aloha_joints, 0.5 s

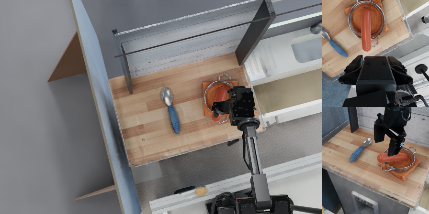R joints -11 -4 23 5 78 18, 242 -40 128, -14 10 -99, -54 -84 0, 55. Camera 118 181 1300, 16 -5 -99, -27 -96 0
[-0.198, -0.074, 0.409, 0.079, 1.357, 0.316, 0.98]

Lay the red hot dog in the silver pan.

done
